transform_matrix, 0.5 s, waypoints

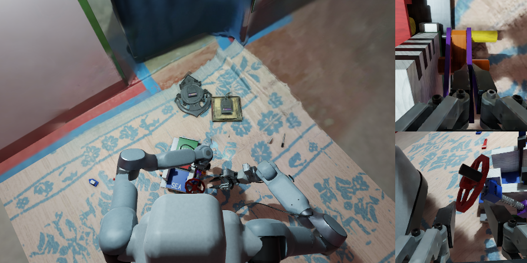R 246 -89 236, -14 86 -48, 96 0 -27, 33. L 358 -44 71, -3 1 -100, -23 -97 0, 5. Camera 48 -24 1555, 35 0 -94, 0 -100 0
right matrix: 0.231 0.963 -0.137 0.246 0.502 0.003 0.865 -0.089 0.833 -0.269 -0.483 0.236; gripper: 0.033
left matrix: 0.974 -0.225 -0.034 0.358 -0.225 -0.974 0.007 -0.044 -0.035 0.001 -0.999 0.071; gripper: 0.005

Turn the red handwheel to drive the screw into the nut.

right matrix: -0.296 0.948 -0.116 0.242 0.709 0.299 0.638 -0.070 0.640 0.107 -0.761 0.262; gripper: 0.034
left gripper: 0.000
